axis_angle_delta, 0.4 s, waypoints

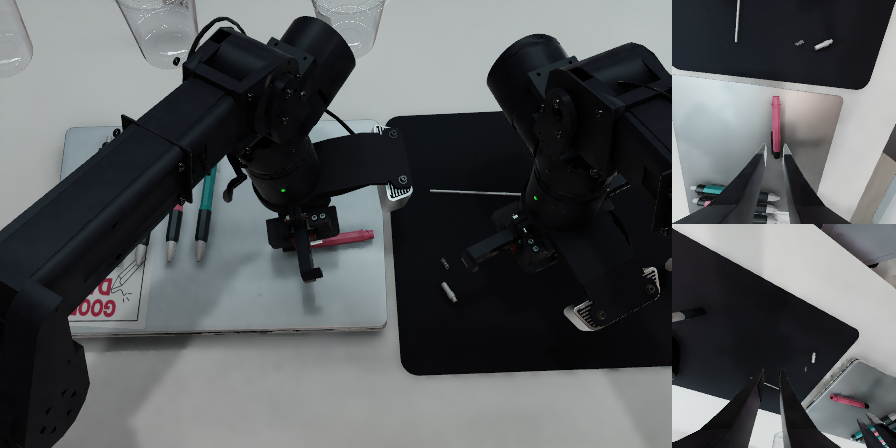R 340 -163 85, -1 -1 -100, -45 89 0, 17. L 381 39 64, 1 -18 -98, -99 -14 2, 19. Camera -3 4 849, 44 1 -90, -1 -100 -2

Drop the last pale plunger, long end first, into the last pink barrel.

right position: 0.0 0.0 0.0; gripper: 1.7
left position: 0.4 -2.6 -2.2; rotation: 0.49 -0.38 -0.79 0.6; gripper: 1.9
